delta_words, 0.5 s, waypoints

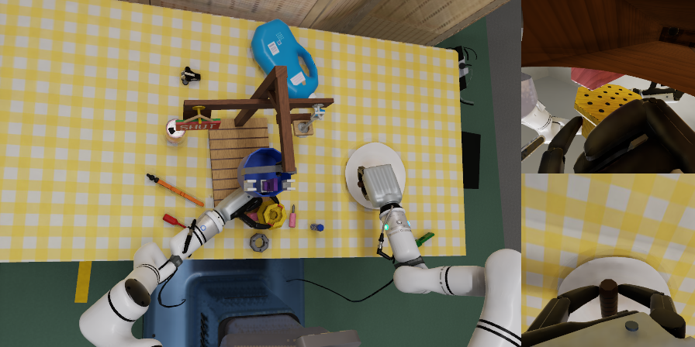R 540 949 73, 5 100 2, -22 0 97, 18, tips -7 79 132, -5 121 138, -14 89 85, -32 88 81, -51 93 79. L 268 928 -10, 92 -16 -37, 39 15 91, 58, tips 13 58 135, 15 135 143, 20 86 84, 37 87 77, 56 94 73. Camera 1032, 25 96 10, 97 -25 0

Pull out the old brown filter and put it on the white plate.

R right 25 down 33 away 23 tipaway 2 cw 1 tipright 10 close 18t500500500i500500500 L right 0 close 46t500500500i500500500
